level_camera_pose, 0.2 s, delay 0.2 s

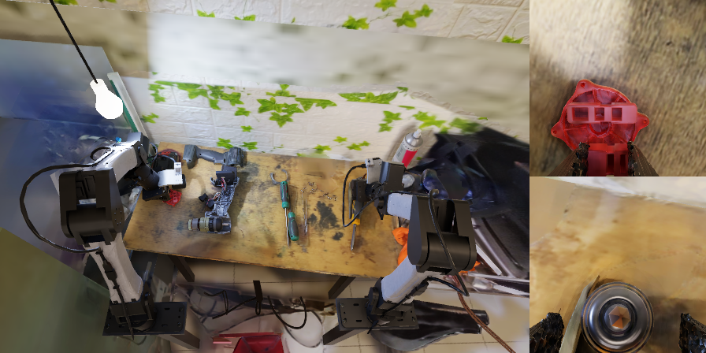R 333 895 537, -9 73 67, 99 1 12, 69. L -306 900 496, 25 97 4, 20 -1 -98, 24. Camera 938, 1 84 54, 100 -1 0
R583724384491573567599501512069 L424725374525597504520499402024

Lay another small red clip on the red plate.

R583725387492572569599501511051 L423728375524597503520498402043
